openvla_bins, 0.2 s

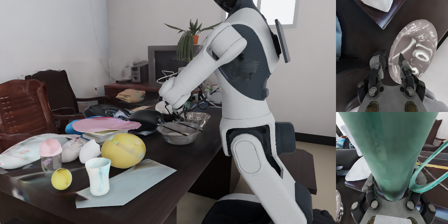R 102 -102 1779, -98 1 21, 20 -25 95, 89. L 92 43 1550, 28 68 67, 87 -47 11, 30. Camera 493, 0 -97 -26

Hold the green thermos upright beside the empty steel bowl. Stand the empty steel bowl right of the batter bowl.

128 128 128 128 128 128 103 128 128 128 128 128 128 74
